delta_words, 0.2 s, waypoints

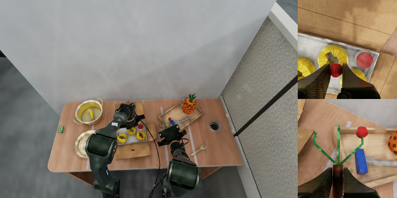R 119 941 405, -11 63 77, 91 -25 34, 14. L -97 934 435, 4 100 7, 91 -6 41, 17. Camera 1001, 0 83 56, 100 0 0

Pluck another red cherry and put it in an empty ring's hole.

R down 1 tipaway 0 close 4 L left 5 down 3 near 5 tipnear 1 cw 1 close 3
